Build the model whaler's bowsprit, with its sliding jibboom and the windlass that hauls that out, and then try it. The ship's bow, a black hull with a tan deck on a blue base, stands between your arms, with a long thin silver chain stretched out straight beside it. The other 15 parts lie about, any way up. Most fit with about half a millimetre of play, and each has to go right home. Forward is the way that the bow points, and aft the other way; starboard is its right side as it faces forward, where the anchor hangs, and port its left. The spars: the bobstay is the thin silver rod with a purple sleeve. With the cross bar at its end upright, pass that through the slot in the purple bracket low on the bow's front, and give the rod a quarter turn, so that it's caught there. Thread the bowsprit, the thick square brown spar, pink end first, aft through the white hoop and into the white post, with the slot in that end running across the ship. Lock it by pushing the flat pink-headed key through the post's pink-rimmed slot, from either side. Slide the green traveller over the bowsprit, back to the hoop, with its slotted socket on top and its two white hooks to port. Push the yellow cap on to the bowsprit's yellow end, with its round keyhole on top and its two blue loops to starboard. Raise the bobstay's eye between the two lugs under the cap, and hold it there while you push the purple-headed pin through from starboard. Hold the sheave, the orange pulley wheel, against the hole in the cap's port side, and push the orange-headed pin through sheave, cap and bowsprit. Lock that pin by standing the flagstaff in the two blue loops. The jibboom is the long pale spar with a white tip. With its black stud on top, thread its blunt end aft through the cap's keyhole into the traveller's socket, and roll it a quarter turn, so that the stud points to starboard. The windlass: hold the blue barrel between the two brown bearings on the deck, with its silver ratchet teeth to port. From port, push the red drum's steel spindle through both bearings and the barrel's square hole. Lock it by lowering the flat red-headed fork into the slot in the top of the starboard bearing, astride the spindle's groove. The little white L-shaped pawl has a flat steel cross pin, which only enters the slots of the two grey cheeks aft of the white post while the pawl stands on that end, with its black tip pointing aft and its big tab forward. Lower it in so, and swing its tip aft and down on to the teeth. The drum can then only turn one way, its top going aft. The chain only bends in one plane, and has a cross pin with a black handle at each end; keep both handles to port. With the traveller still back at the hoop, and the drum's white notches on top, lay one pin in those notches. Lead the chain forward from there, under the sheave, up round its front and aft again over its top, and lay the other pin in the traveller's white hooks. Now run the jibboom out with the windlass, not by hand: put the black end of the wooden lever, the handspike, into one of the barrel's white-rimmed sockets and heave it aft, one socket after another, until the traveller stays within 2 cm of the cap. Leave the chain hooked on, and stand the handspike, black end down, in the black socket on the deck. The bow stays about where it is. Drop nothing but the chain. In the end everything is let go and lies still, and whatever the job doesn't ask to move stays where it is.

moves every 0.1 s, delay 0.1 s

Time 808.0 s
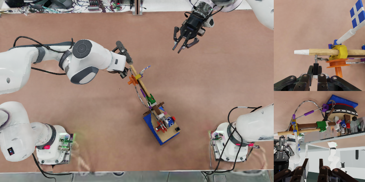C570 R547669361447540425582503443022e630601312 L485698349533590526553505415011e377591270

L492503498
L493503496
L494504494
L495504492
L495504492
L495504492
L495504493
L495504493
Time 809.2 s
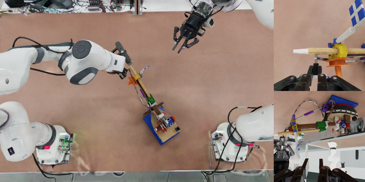C570 R547669361447540425582503443022e630601312 L483699348533591526553505415010e377591270

L498501500
hold
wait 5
L500503502
L499506502500499501491
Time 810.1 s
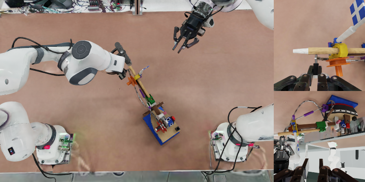C570 R547669361447540425582503443022e630601312 L483699347532591526553505416010e377591269

L498510503
L498513503500498501491
L499514505
L500515507501498501491
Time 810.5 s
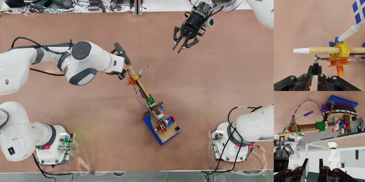C570 R547669361447540425582503443022e630601312 L481701347531592526555505416010e377591269

L503513507
L504513509
L506513511
L507512511
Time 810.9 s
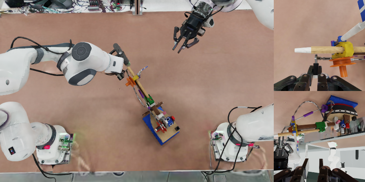C570 R547669361447540425582503443022e630601312 L480702348529592526555506417010e377591269

L507513512
L508512513
L508511513
L508510512
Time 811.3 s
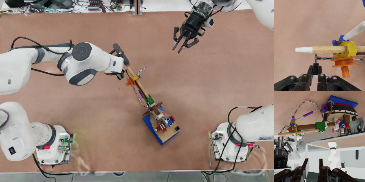C570 R547669361447540425582503443022e630601312 L479703348529592526556506417010e377591270

L509508511
L509508511
L509507511
L509507511
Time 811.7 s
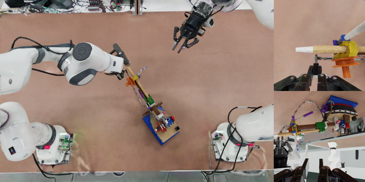C570 R547669361447540425582503443022e630601312 L479704349528592526556506417010e378591270

L509506510
L509503509
L509499508
L509494506
